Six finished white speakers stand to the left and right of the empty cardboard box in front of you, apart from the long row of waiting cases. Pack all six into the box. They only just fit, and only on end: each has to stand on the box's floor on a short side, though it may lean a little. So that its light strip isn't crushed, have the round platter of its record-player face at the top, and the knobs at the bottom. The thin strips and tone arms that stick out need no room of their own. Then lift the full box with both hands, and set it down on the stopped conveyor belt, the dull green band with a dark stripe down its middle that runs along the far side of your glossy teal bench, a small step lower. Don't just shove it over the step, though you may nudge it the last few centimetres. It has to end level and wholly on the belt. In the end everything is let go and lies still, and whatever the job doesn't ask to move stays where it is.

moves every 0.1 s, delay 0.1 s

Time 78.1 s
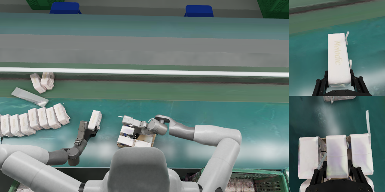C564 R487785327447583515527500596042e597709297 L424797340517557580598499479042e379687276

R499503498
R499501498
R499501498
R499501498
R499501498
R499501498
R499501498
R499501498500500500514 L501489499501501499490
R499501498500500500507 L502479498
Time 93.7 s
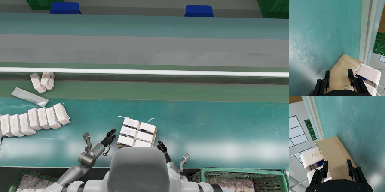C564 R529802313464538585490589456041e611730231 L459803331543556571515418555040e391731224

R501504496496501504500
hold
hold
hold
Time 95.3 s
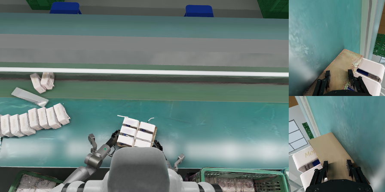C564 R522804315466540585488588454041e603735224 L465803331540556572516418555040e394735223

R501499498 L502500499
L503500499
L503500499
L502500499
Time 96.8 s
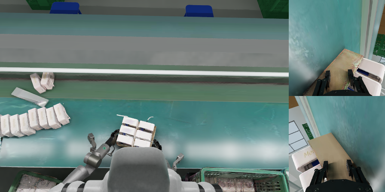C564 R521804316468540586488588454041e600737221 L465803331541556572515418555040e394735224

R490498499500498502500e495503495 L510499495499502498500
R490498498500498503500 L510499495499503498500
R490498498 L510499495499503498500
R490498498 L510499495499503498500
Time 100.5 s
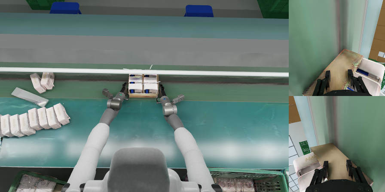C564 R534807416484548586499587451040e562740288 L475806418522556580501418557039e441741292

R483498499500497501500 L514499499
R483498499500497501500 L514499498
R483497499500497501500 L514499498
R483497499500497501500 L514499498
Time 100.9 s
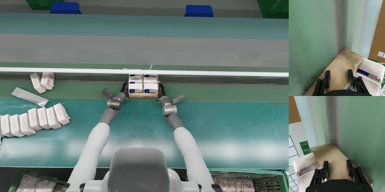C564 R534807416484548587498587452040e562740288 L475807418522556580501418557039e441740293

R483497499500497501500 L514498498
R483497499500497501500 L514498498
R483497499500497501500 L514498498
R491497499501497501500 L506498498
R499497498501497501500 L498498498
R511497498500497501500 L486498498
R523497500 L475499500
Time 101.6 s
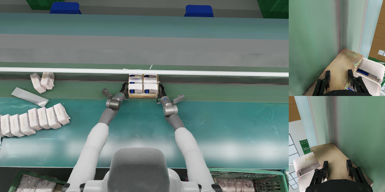C564 R534806415480547586499588452040e565741286 L474806417526556579501418557039e439741291

R529495494500500500532 L470496493500499500533
R525492486500500500532 L474492486500499500533
R516487475500500500521 L483486476500500500522
R510483469500500500505 L489482470500500500505
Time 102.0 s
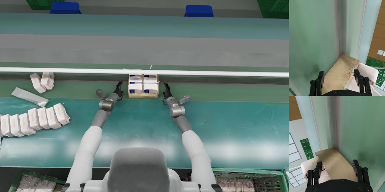C564 R545802410481547586499588452071e574743279 L464803413525556579501418558071e431745284

R506479463 L493477464
R507477460 L493475460
R507477461e520508458 L492476461
R506479462e515506461 L493478464
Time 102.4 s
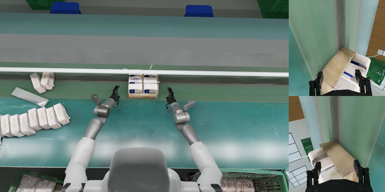C564 R547793396480547586499588452071e585746264 L461794398525556579501418557071e422750270

R505485473 L495484474e492505474
R504492483 L497489483e498504483
R501496492 L499495492
R501499497 L498498498
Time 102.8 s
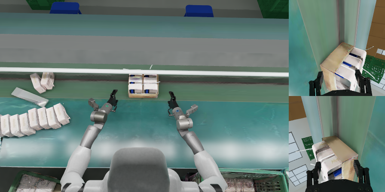C564 R548788388480547586499588452071e588747256 L460789390525556579501418557071e418752262

L498500500
hold
hold
hold
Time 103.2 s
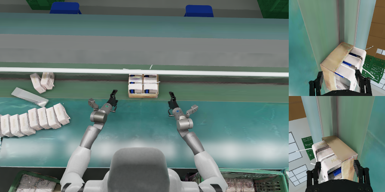C564 R548788388480547586499588452071e589747255 L460789390525556579501418557071e418752262

hold
hold
hold
hold
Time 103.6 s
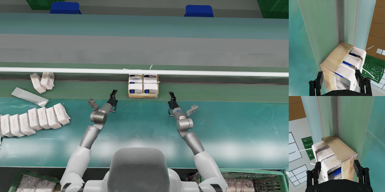C564 R548789388480547586499588452071e589747255 L460789390525556579501418557071e418752262

hold
hold
hold
hold
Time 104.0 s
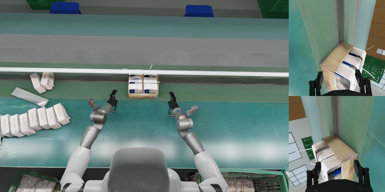C564 R548789388480547586499588452071e589747255 L459789390525556579501418557071e418752262

done
